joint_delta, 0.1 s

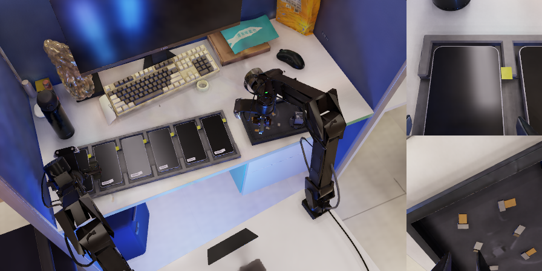R joints -1 102 74 -58 1 -50, 332 -305 58, 2 -2 -100, 78 -63 2, 22. L joints 11 107 61 4 13 15, 479 328 44, 70 -15 -69, -21 -98 -1, 86. Camera -226 225 1209, 45 -24 -86, -48 -88 -1

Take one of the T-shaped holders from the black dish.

R499507490512493494501 L500500500500500500501
